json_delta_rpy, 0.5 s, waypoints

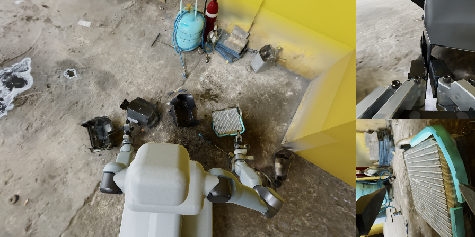R 387 -493 126, 92 -5 -38, -38 -11 -92, 90. L 481 403 44, 95 20 -25, 17 -98 -11, 6. Camera 12 -43 1502, 32 1 -95, 6 -100 1

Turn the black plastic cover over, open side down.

{"right": {"position": {"x": 0.0, "y": 0.0, "z": 0.1}}, "left": {"position": {"x": -5.0, "y": -0.3, "z": -15.4}, "rotation": {"roll": -0.3, "pitch": 0.6, "yaw": 0.1}, "grip": 0.00}}
